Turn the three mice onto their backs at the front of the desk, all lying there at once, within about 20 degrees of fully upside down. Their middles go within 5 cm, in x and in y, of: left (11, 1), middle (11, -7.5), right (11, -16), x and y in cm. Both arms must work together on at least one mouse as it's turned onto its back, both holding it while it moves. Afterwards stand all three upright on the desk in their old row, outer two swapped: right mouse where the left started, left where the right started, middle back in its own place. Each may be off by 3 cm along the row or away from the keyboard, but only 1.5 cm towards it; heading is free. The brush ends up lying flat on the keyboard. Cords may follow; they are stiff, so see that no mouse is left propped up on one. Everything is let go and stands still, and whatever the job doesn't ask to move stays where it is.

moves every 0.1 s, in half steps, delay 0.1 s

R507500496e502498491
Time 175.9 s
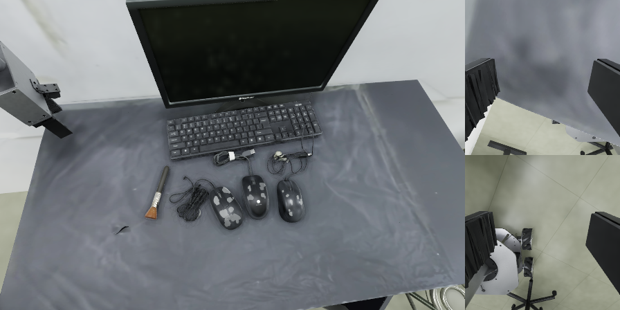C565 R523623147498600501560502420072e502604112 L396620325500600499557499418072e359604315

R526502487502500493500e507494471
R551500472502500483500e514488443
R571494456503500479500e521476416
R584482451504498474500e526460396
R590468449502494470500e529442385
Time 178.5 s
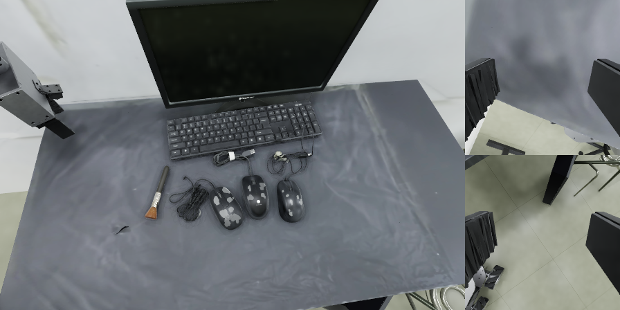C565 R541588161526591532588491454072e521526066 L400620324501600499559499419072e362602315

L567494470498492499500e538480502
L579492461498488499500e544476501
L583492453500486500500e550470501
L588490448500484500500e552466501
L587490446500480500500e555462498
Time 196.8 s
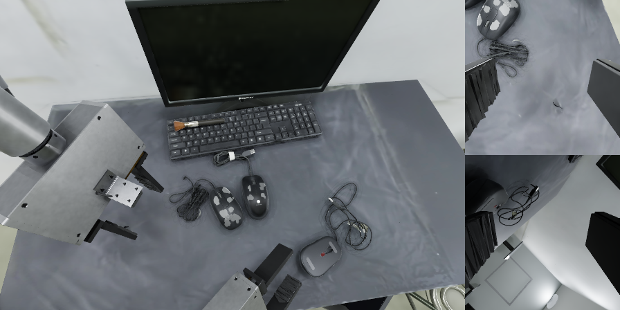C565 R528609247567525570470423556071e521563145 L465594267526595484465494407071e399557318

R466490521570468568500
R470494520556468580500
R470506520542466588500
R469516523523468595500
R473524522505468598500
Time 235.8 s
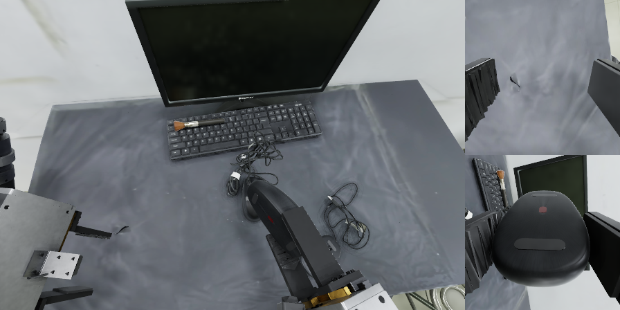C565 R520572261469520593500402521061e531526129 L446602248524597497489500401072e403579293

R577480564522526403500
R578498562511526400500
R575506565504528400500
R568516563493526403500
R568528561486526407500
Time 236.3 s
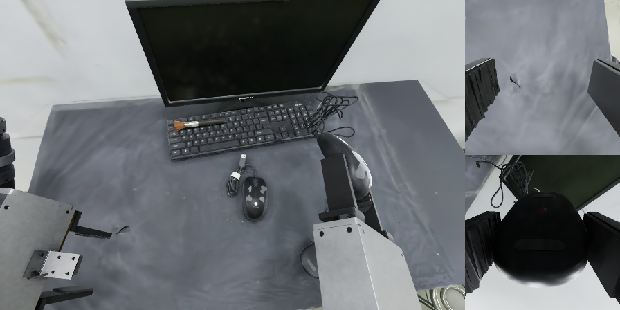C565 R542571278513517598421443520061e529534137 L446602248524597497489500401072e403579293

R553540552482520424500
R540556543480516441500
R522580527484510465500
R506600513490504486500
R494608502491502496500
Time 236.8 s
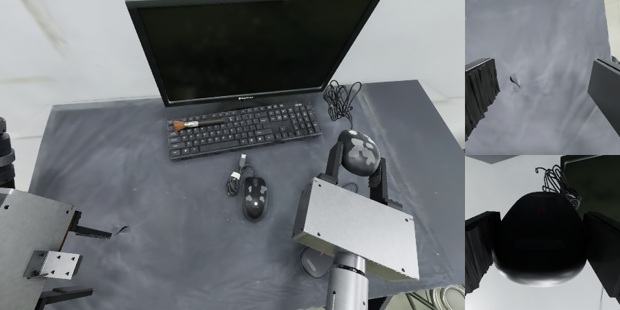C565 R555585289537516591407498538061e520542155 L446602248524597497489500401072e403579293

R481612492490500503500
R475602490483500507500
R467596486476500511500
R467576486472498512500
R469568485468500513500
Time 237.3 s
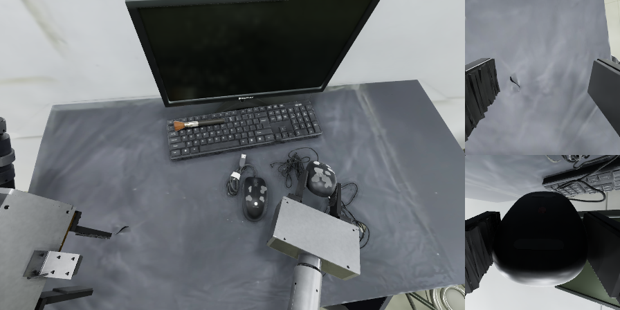C565 R548616286535536586408499539061e513547163 L446602248524597497489500401072e403579293

R471560485470500510500
R477550485473498509500
R483542484481498507500
R488536485486498502500
R488536485488500503500
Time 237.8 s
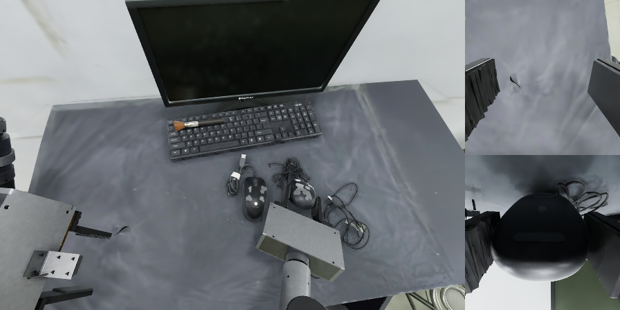C565 R544628282532556576408499539062e502537175 L446602248524597497489500401072e403579293

R490532486492500502500
R495524489
R496518491496500501500
R497510495e495502503
hold
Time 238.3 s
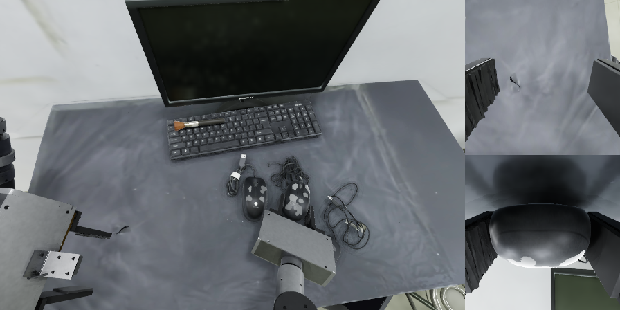C565 R542634279531560573408501539061e498537178 L446602248524597497489500401072e403579293

hold
hold
hold
hold
hold
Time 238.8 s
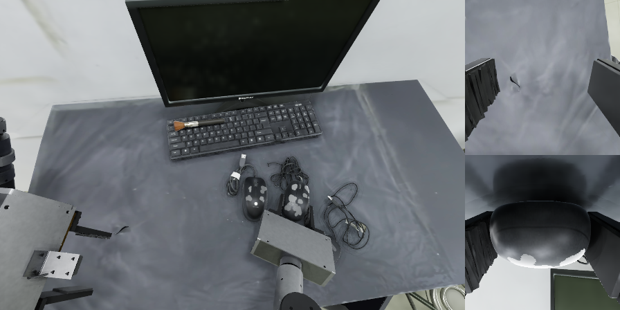C565 R542634279531560573408500539061e498537178 L446602248524597497489500401072e403579293

R500500500500500500514
R500500500500500500511
hold
hold
hold
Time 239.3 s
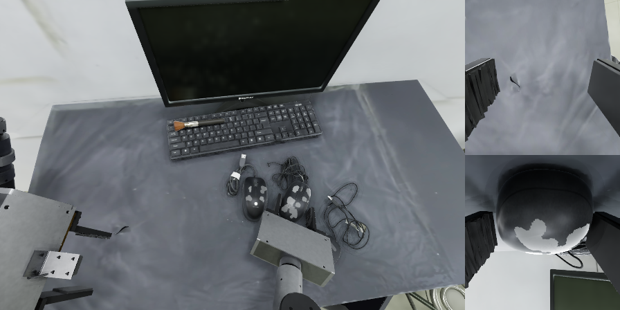C565 R542634279531561573408500539072e499537177 L446602248524597497489500401072e403579293

hold
R495486489
R492474477
R488452472508506506500
R490434470515512510500
R490424470525522524500
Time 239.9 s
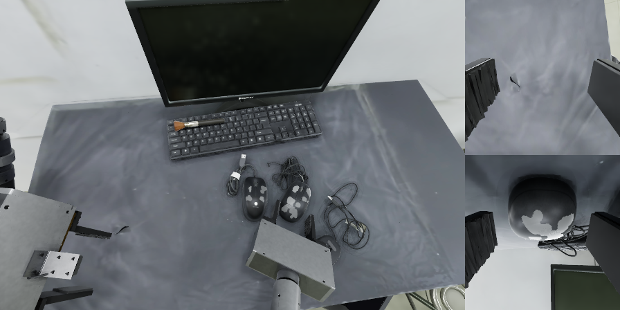C565 R539627272532559574410495542072e511534165 L446602248524597497489500401072e403579293

R490424470534532536500
R496434468544542548500
R497448466548550558500
R500468463552554565500
R503480464557554568500
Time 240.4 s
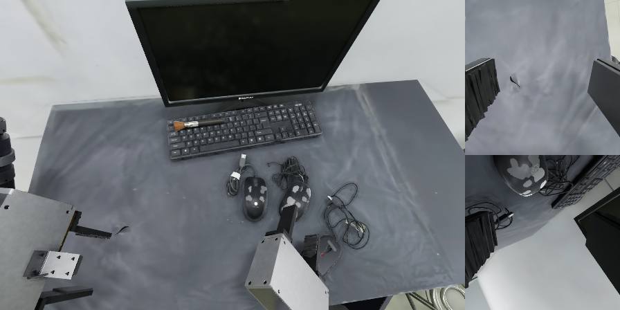C565 R537610264541542581451436559072e525542145 L446602248524597497489500401072e403579293

R500486463560550569500
R500488463562548569500
R502496460560548569500
R502504462560544571500
R500514463561542573500
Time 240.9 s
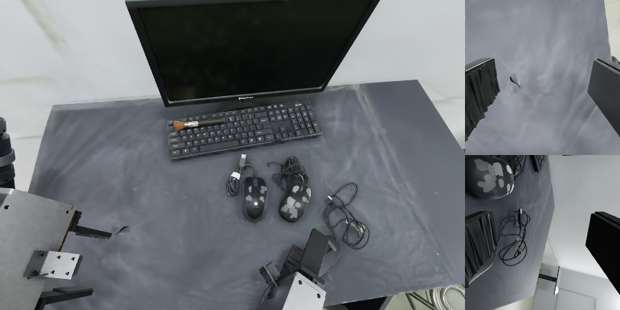C565 R538606254557528578530405512072e526562135 L446602248524597497489500401072e403579293

R500522461559542575500
R500530461559544573500
R500536463561544573500e477552492
R499540463560542569500e477548492
R501540465558540563500
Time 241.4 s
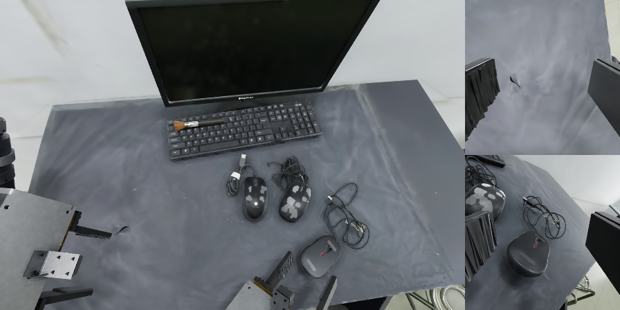C565 R539613243569529567572460443072e521578131 L446602248524597497489500401072e403579293

R501538471551534553500
R500538475540528541500
R499522488520516522500
R499508496
hold
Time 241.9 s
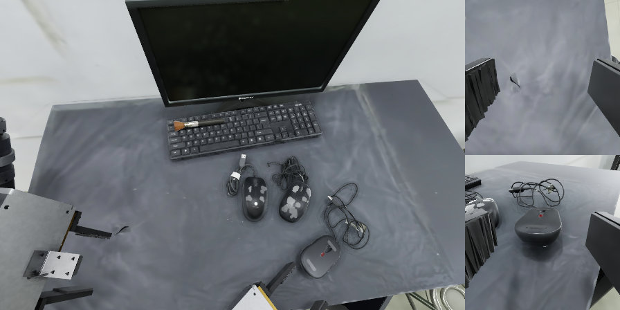C565 R539620238573532561564502423072e515588129 L446602248524597497489500401072e403579293

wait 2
R503508512498506499500
R508518521497514497500
R513526526498514499500
R516534529498512499500
R521532523498508499500
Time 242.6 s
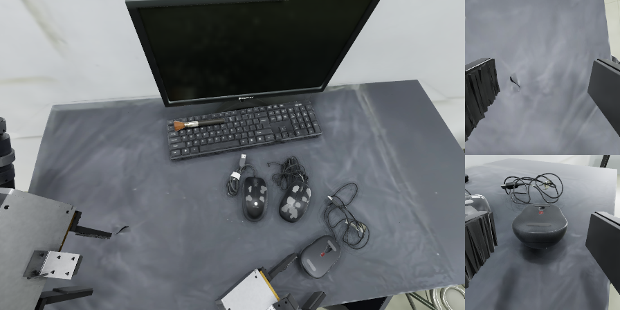C565 R543626243579531552555498417072e509591137 L446602248524597497489500401072e403579293

R523532517
R520524513
R519518509
R515510509
R510506508
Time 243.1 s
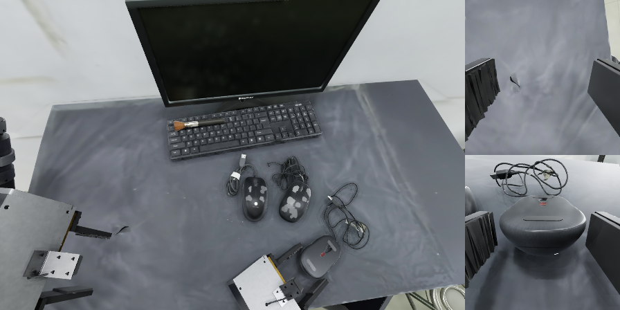C565 R547632247580532551555498416072e505592141 L446602248524597497489500401072e403579293

R505504503
hold
hold
hold
R500500500500500500495
R500500500500500500495
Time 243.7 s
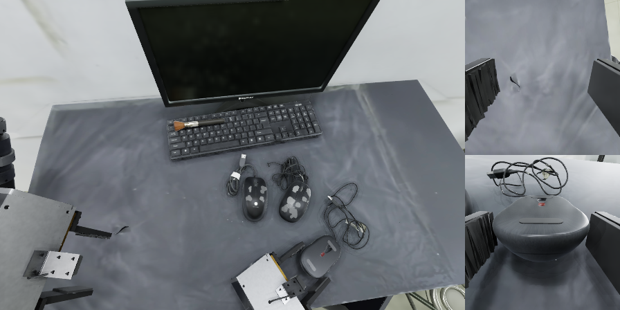C565 R548632247580532551555498416068e505592141 L446602248524597497489500401072e403579293

R500500500500500500493
R500500500500500500493
R500500500500500500493
R500500500500500500495
R500500500500500500493
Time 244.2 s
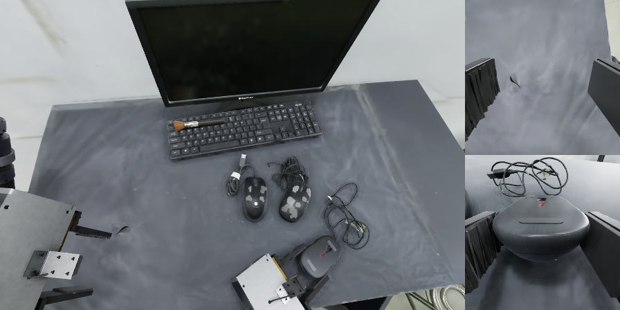C565 R548632247580532551555498416062e505592141 L446602248524597497489500401072e403579293

R500500500500500500506
hold
R500478500498498499500
R499458502495496497500
R495432505487490489500
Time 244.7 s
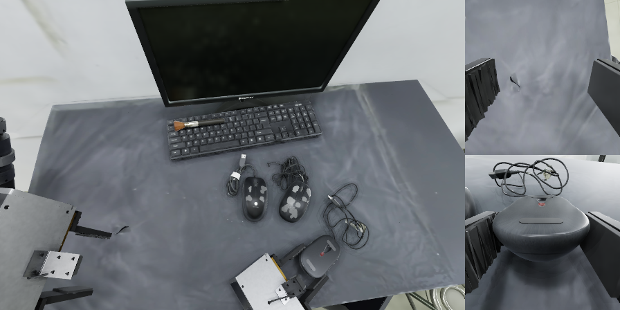C565 R548628247579532552556496417062e508589141 L446602248524597497489500401072e403579293

R491410506476484481500
R490390509468478473500
R487378512460472467500
R483378515459468463500e554396508
R480380518458466459500e549390506
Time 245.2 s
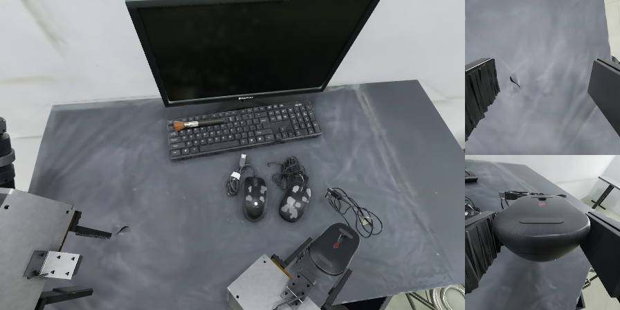C565 R544600250574530560567455440062e519573141 L446602248524597497489500401072e403579293

R469398525454458452500
R460418529453450448500
R451438536453442440500
R444456540453434434500
R442464538460434428500
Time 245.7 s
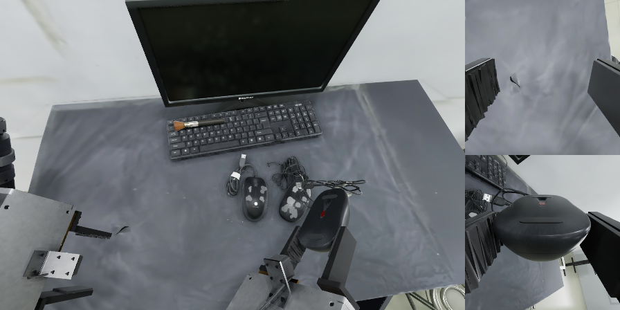C565 R533581258555527579547412498062e528550139 L446602248524597497489500401072e403579293

R442466538465434424500e511414480
R438476541475434420500e505422488
R438484539482432416500
R438496539493434411500
R440504541506436412500
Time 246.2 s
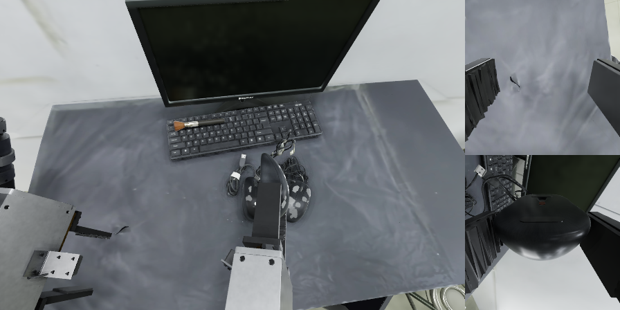C565 R513574271510520597451416522062e529537135 L446602248524597497489500401072e403579293

R437516542514440412500
R436524540522442411500
R441534536527448422500
R447532535532452434500
R467558523524466450500
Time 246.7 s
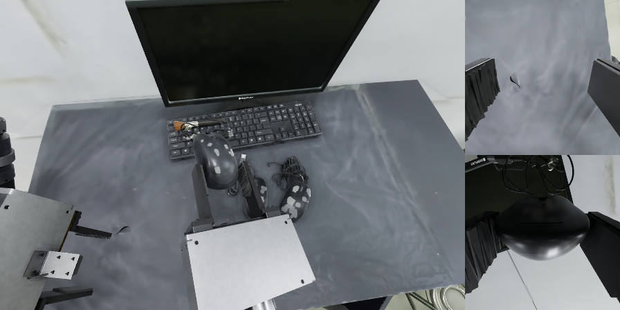C565 R494579281465508593407481467062e525560139 L446602248524597497489500401072e403579293

R477566514518478468500
R490578501504488482500
R505584488492498492500
R510588477485500490500
R513590472479500491500
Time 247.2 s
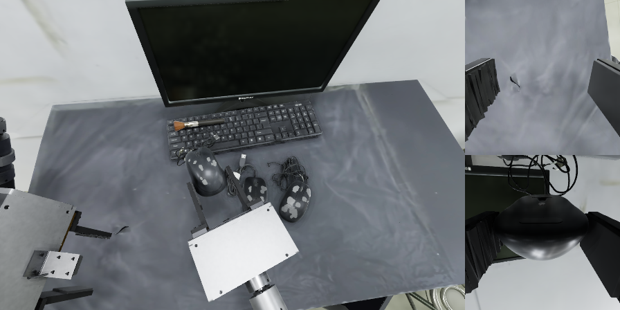C565 R492600280457514589410500457062e516578143 L446602248524597497489500401072e403579293

R514586474477500490500
R512582476476500488500
R509574479476500488500
R508566483476500488500e512460515
R506558484480498489500e508466516
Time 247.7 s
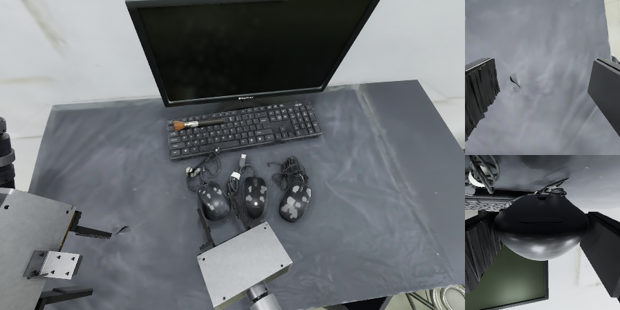C565 R495623274460539583410499457062e518574143 L446602248524597497489500401072e403579293

R507546486483498490500
R507540488488500493500
R506530492493500496500
R504526491
R502518493498500499500
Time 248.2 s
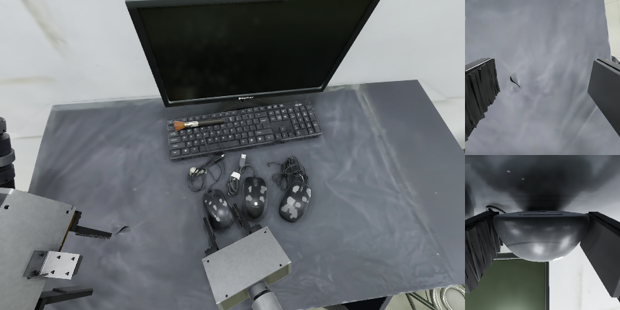C565 R497632271462549579410499457062e519569145 L446602248524597497489500401072e403579293

R501510498
hold
hold
hold
hold
R500500500500500500514
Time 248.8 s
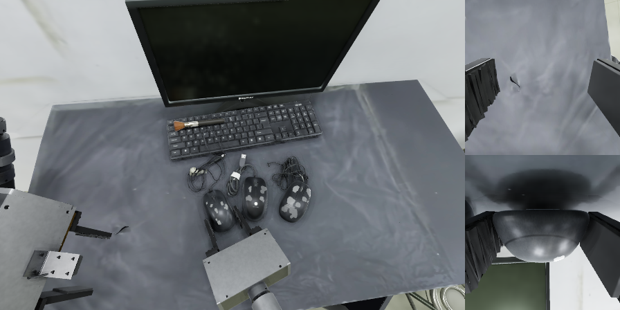C565 R497633271463549579409499457062e519570145 L446602248524597497489500401072e403579293

R500500500500500500510
hold
hold
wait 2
R505486488
R510472477
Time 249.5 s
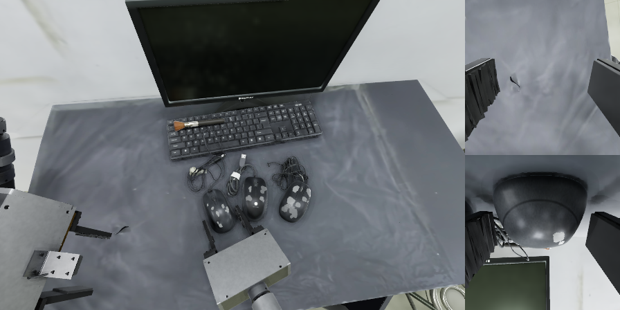C565 R497633269462550578410499457072e520568143 L446602248524597497489500401072e403579293

R515454469498504509500
R517440464498510517500
R522432465494520533500
R520430466490528548500
R523440469486540564500
